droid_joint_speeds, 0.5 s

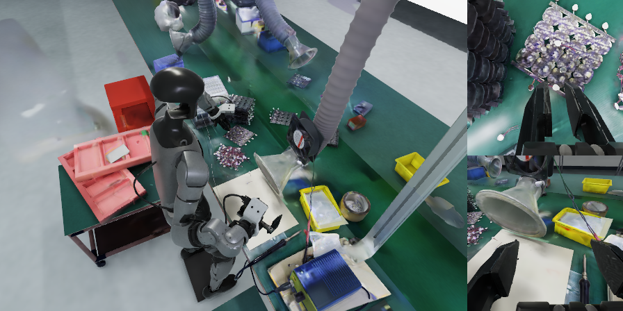R joints 15 -17 -71 -39 24 48 80, 171 -279 162, 89 39 -25, 39 -92 -3, 80. L joints -51 99 -67 -17 -81 27 -5, 271 228 33, 49 -28 -83, -52 -85 -2, 17. Camera -109 -632 892, 28 60 -74, 90 -43 0

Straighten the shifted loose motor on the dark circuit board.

[0.00, 0.00, 0.00, 0.00, 0.00, 0.00, 0.00, 0.00, 0.00, 0.00, 0.00, 0.00, 0.00, 0.00, 0.00, 0.78]
